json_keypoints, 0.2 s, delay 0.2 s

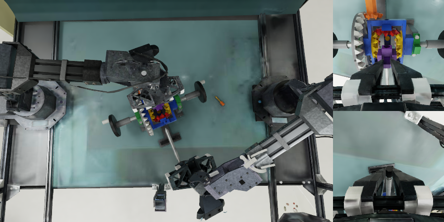R -234 -71 113, 12 27 -96, -37 91 21, 13. L -30 7 187, -5 0 -100, 37 -93 -1, 11. Camera -161 -10 797, 16 -2 -99, -2 -100 2
{"right": {"points": [-248.1, -102.6, 228.2, -227.7, -85.6, 110.1, -239.8, -55.6, 116.9]}, "left": {"points": [-24.6, 8.0, 307.3, -24.6, -7.1, 187.2, -36.2, 22.0, 187.7]}}

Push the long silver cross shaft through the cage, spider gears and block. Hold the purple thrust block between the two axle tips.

{"right": {"points": [-243.9, -99.2, 228.8, -227.0, -77.3, 111.6, -234.3, -59.1, 115.6]}, "left": {"points": [-26.7, 6.2, 295.2, -29.0, -2.5, 175.2, -36.2, 16.1, 175.6]}}
